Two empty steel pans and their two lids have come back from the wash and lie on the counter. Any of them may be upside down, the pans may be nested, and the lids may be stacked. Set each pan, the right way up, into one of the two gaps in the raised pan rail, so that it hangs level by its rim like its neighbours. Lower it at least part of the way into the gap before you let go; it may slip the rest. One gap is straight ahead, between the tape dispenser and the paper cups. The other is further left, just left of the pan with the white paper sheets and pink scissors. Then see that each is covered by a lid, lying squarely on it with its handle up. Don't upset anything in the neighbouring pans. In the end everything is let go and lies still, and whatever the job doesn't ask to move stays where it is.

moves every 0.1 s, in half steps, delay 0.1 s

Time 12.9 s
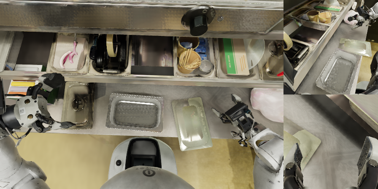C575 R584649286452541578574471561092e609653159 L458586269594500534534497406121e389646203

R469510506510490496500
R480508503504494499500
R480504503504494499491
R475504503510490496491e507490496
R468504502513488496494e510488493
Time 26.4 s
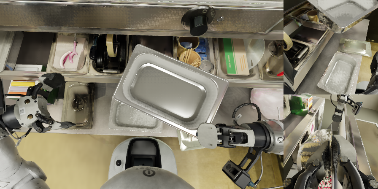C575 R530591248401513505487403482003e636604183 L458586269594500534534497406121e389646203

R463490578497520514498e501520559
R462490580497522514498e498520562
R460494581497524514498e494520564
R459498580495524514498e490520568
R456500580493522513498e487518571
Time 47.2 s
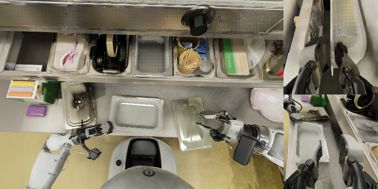C575 R541608258405511528522462590027e632610165 L466674256598502522498600497003e394645164

hold
hold
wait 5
L501494499
L501482499500500497497
L501466499
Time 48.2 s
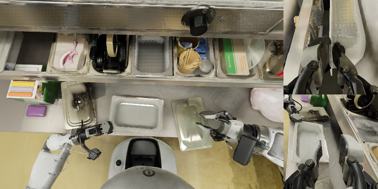C575 R541608258405511528522462590027e632610165 L466673256598502522499600496003e394645164

L501454501
L501468501
L500486500
L500494500
L500494500
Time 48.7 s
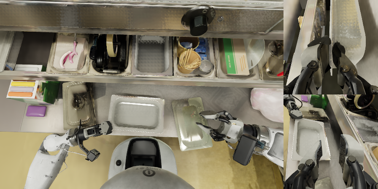C575 R541608258405511528522462590027e632610165 L466668256598501522499600496003e393643163

L501494501
L500494503
L500494503
L500496500
hold
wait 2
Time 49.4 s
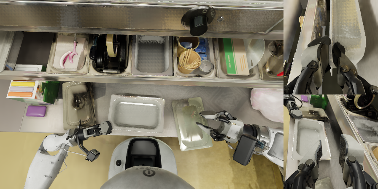C575 R541608258405511528522462590027e632610165 L466667256598501522500600497003e393643162

L473462499507494493497
L446426498514490486497
L432414495514488483497
L429418493511488483497
L428418491511486483497e495462468
L429416493511486483497e494460469
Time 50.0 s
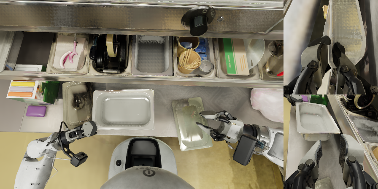C575 R541608258405511528522462590027e632610165 L450645256593482531516598510003e394638155

L432420493508484486497
L431418494508482489497
L429416498505478489497
L431414503505474489497
L437426519500468492497e516474466
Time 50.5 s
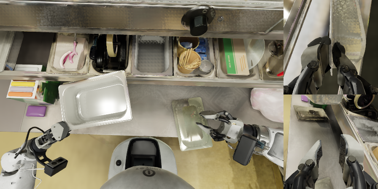C575 R541608258405511528522462590027e632610165 L432622256583468545526594520003e396632147

L440436534496464496497e511472472
L454454545490468499497
L465462550489470500497
L481476534493480502497
L485480538493480504497
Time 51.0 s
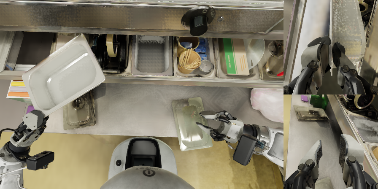C575 R541608258405511528522462590027e632610165 L421610266567469568523595521003e398628143

L478482557487474504497
L485482544492480503497
L489484545492482503497
L483484558487476504497
L487482545492482506497
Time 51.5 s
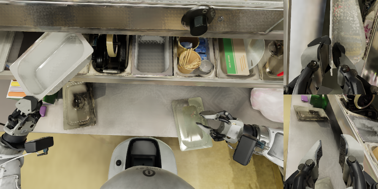C575 R541608258405511528522462590027e632610165 L414607280550479584518597514003e394627145

L487482545494482506497
L478484560490476504497
L484484548492482506497
L484484548494482506497
L473488560492474506497
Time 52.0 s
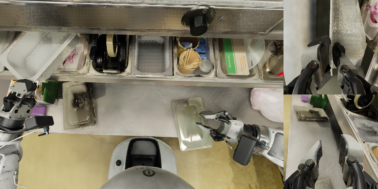C575 R541608258405511528522462590027e632610165 L409604293534488593512599509003e387625154

L482490547493480504497
L485492547494478506497
L478496554494472506497
L488494538496482504497
L493498533499484504497
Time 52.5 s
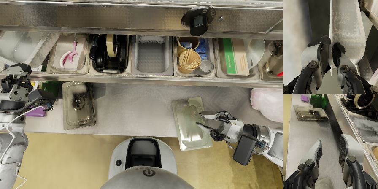C575 R541608258405511528522462590027e632610165 L403604305514495599508600504003e379621165

L484500534499476504497
L489500534497478506497
L499496518499490504497
L497498514500490503497
L488500516500482503497
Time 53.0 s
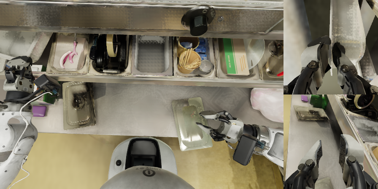C575 R541608258405511528522462590027e632610165 L400605311497498600505600502003e375616175

L495500517500482503497
L497498514500486503497
L500498508500494503497
L500498503500490503497
L497502497500482503497
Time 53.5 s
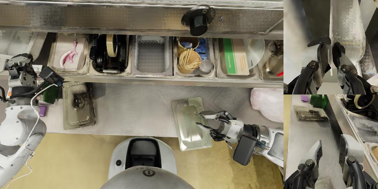C575 R541608258405511528522462590027e632610165 L398606313484500599504600501003e372610182

L506504497499482504497
L506504497499484504497
L506498500500492503497
L504494501
L500492500
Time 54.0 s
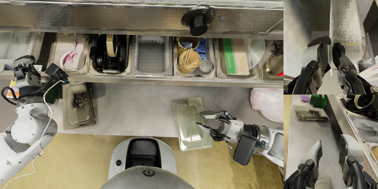C575 R541608258405511528522462590027e632610165 L398608312474501596503600500003e371605188

L499492501
L499492501
L499492501
L497494500
L499496501
hold
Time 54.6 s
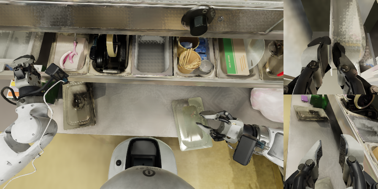C575 R541608258405511528522462590027e632610165 L398608312473500596503600500003e371605189

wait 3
L501522501499500496497
L500540503496500493497
L500550503493500493497
L500540503494500494497
L501532501494500494497
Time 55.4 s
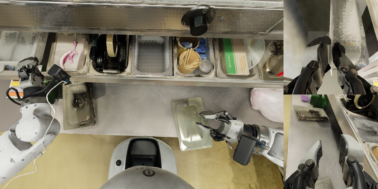C575 R541608258405511528522462590027e632610165 L398614313474503596507600499003e371604190

L499530501496500493497
L499526501496500493497
L500524500494500494497
L501514501
L501514501
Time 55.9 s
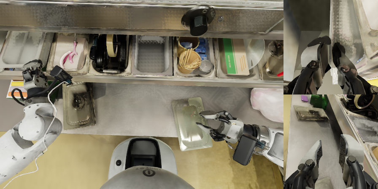C575 R541608258405511528522462590027e632610165 L398618313473507596512599496003e371604190

L500516500497500497497
L500518500
L500518500497500497497
L501514499
L501510499
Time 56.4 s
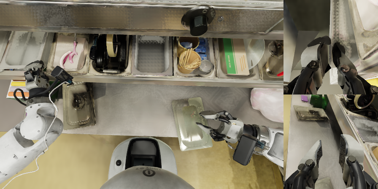C575 R541608258405511528522462590027e632610165 L398621313473508596514599495003e371603191

L500506500
L500506500
L501506499
L501506499
L501506499
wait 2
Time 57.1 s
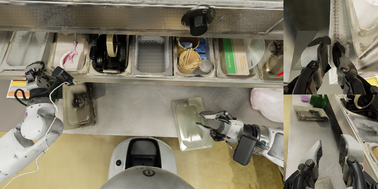C575 R541608258405511528522462590027e632610165 L398622313473509596514599494003e371603191

hold
hold
L499498501486500497514
L499496501472502498510
L499486504472502498512
L499492504473502496505
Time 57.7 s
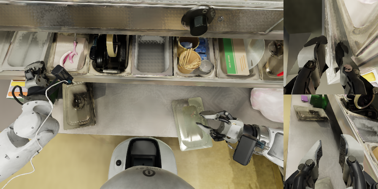C575 R541608258405511528522462590027e632610165 L399623313475526593516596477014e371603191

L497498506472502498508
L496502504470502499505
L495496485484500502500
L494492463
L498500451
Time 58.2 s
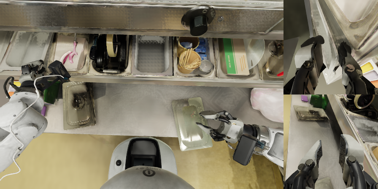C575 R541608258405511528522462590027e632610165 L398624309476543587516590460021e371603191

L498500451
L487484476504502484500
L475472500507502470500
L465468508509500464500
L469474503511502466500
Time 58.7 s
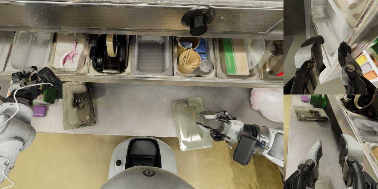C575 R541608258405511528522462590027e632610165 L395620305486542590530588463021e373614182

L473482499509502467500
L476488493509502467500
L479492490511502466500e519550477
L480494489509502464500
L483496489511502466500
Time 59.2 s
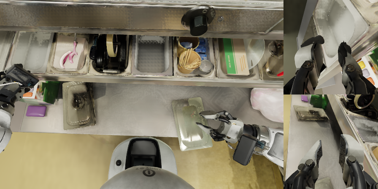C575 R541608258405511528522462590027e632610165 L392616304500536593554578470021e377624175

L481496488512502467500
L483500486511502466500
L483502483511502466500
L486502483511502466500
L484502485511502466500
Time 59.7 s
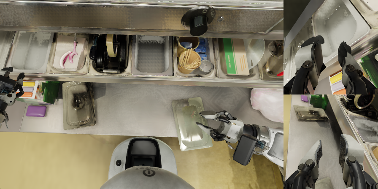C575 R541608258405511528522462590027e632610165 L389615300511524597575562476021e384634170

L486502483512502467500
L484504482512502467500
L486504483511502466500
L486504483512502464500
L487504485511502469500e534536494
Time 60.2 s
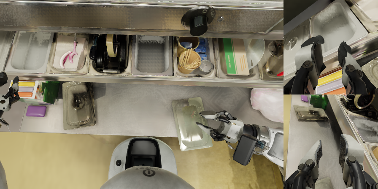C575 R541608258405511528522462590027e632610165 L386614296518508598589540480021e391642166

L488508486508502474500
L493504490510502479500
L497504494504502487500
L497504494503502489500
L497504492505502486500
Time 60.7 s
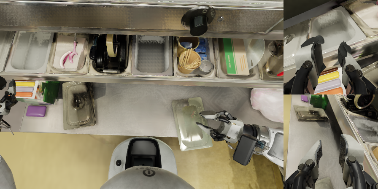C575 R541608258405511528522462590027e632610165 L385614294520499598594527481021e396648165

L494504492507502481500
L496504493505502483500
L499504496504502490500
L501504499
L503504500
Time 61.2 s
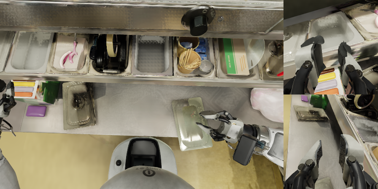C575 R541608258405511528522462590027e632610165 L383614293520492598597518482021e399650164

hold
L503504500
hold
hold
hold
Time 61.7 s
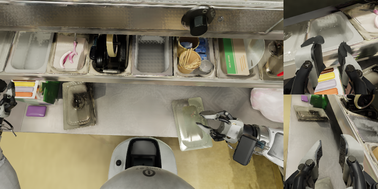C575 R541608258405511528522462590027e632610165 L384615293521492598597518481021e399650164

hold
L511528505490496499500
L523554511480492498500
L530560512477492498500
L528560511479492496500
L530566509479492496500
L528562508482492496500
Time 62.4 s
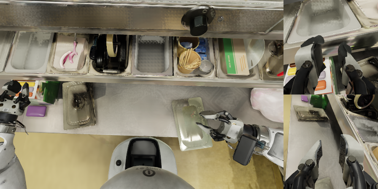C575 R541608258405511528522462590027e632610165 L389629296512509599598512487021e400650162

L530560507480492495500
L531566505477492495500
L530558504480494495500
L531558505480492495500
L533562504477490495500
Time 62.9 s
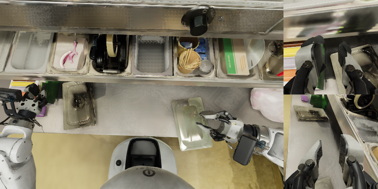C575 R541608258405511528522462590027e632610165 L395644297504526596600504494021e400650162

L533552504482494496500
L533550501482494496500
L535558498477490495500
L534548499482494496500
L537546494483494495500e502510516
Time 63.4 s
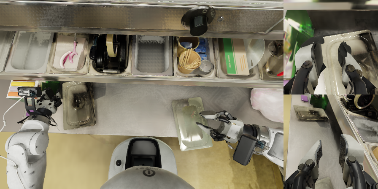C575 R541608258405511528522462590027e632610165 L403659297499543590600499502021e399651165

L535548490482490496500e505512515
L538544489483492495500
L534530488487494496500
L527520487490494499500
L522516488490496499500
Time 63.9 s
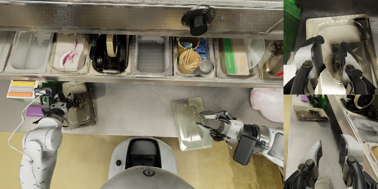C575 R541608258405511528522462590027e632610165 L410669293493555583599496510021e400653168

L518512493493498499500
L514508494496498499500
L511508494
L508506494497498500500
L507506493494498500500
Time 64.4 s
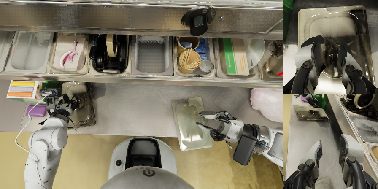C575 R541608258405511528522462590027e632610165 L413671292492559580599496513021e400653169

L508506494
L508504497497498500500
L507504496
L504500499
hold
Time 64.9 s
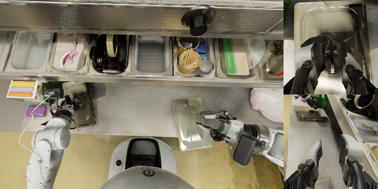C575 R541608258405511528522462590027e632610165 L415673291492561579599495514021e400653170

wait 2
L497528511
L498556523
L500552517499500501500
L500538508
L500536506
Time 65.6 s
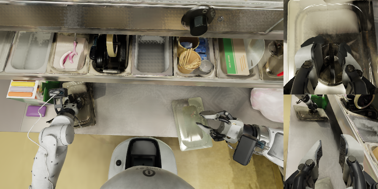C575 R541608258405511528522462590027e632610165 L414681294491561579599497514021e401654170

L500530503
L501518499
L500506500500500500478
L500504500500500500478
L500502497500500500489
